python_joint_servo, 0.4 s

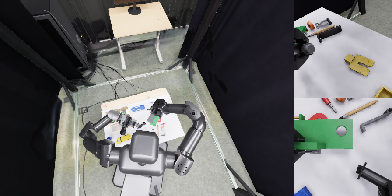R joints -111 -26 132 -112 -13 4 53, 377 -75 140, -1 0 -100, 34 94 -1, 12. L joints -20 53 -41 -118 -49 -63 -39, 248 59 119, -12 -68 -73, 37 65 -66, 21. Camera 66 -6 1294, 38 2 -92, 8 -100 2
right.servo_j([-1.929, -0.453, 2.301, -1.953, -0.225, 0.070, 0.929])
right.gripper.move(0.012)
left.servo_j([-0.356, 0.921, -0.715, -2.066, -0.855, -1.108, -0.682])
left.gripper.move(0.021)

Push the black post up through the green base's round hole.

right.gripper.move(0.000)
left.servo_j([-0.361, 0.957, -0.777, -2.041, -0.559, -0.910, -0.863])
left.gripper.move(0.000)
